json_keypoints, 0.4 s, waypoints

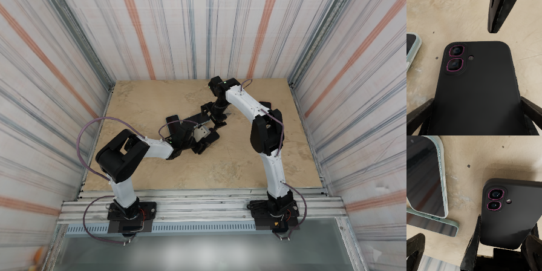R 391 -34 95, -9 38 -92, -82 -55 -15, 93. L 330 -9 33, 47 -64 -60, -81 -59 -1, 75. Camera -114 -2 849, 50 0 -87, -1 -100 0
{"right": {"points": [401.4, -79.2, 205.2, 436.9, -2.7, 103.0, 344.4, -64.6, 86.5]}, "left": {"points": [273.4, 67.7, 105.9, 291.6, -37.1, 32.8, 368.7, 18.7, 33.9]}}

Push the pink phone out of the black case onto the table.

{"right": {"points": [396.6, -82.3, 196.7, 425.8, -8.8, 90.2, 332.0, -71.5, 81.3]}, "left": {"points": [273.3, 68.0, 107.3, 298.8, -31.8, 35.2, 360.0, 11.8, 35.7]}}
